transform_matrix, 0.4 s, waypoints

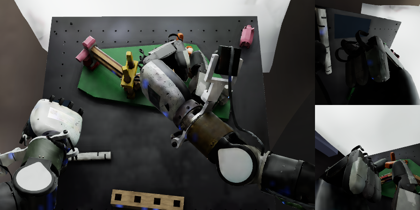R 515 -74 196, 63 -20 -75, -43 -90 -12, 9, tips 41 88 63, 42 53 68, 23 74 2, 36 73 -13, 47 71 -29. L 388 200 57, -8 0 -100, 100 -1 -8, 27, tips 35 -98 76, 32 -43 79, 25 -73 17, 41 -70 5, 56 -67 -8. Camera 153 -24 854, 38 1 -93, -4 -100 -3
right matrix: 0.646 -0.426 0.633 0.515 -0.397 -0.896 -0.199 -0.074 0.652 -0.123 -0.748 0.196; gripper: 0.009; thumb: 0.041 0.088 0.063; index: 0.042 0.053 0.068; middle: 0.023 0.074 0.002; ring: 0.036 0.073 -0.013; little: 0.047 0.071 -0.029
left matrix: 0.008 0.997 -0.081 0.388 1.000 -0.008 0.003 0.200 0.002 -0.081 -0.997 0.057; gripper: 0.027; thumb: 0.035 -0.098 0.076; index: 0.032 -0.043 0.079; middle: 0.025 -0.073 0.017; ring: 0.041 -0.070 0.005; little: 0.056 -0.067 -0.008

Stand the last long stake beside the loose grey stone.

right matrix: 0.631 -0.435 0.642 0.516 -0.402 -0.891 -0.209 -0.067 0.663 -0.126 -0.738 0.181; gripper: 0.000; index: 0.042 0.052 0.068
left matrix: 0.006 0.997 -0.080 0.388 1.000 -0.006 -0.003 0.200 -0.003 -0.080 -0.997 0.057; gripper: 0.023; thumb: 0.034 -0.099 0.077; index: 0.032 -0.042 0.079
